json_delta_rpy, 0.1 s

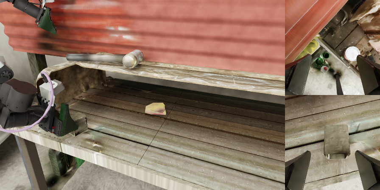R 293 -226 55, 78 53 -33, 55 -83 -5, 86. L 276 295 309, 84 0 -54, 0 -100 -1, 87. Camera 337 -847 408, 32 85 -41, 94 -35 0

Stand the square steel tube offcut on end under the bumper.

{"right": {"position": {"x": 3.6, "y": 1.2, "z": -4.4}, "rotation": {"roll": 0.2, "pitch": -0.1, "yaw": -0.1}, "grip": 1.00}}
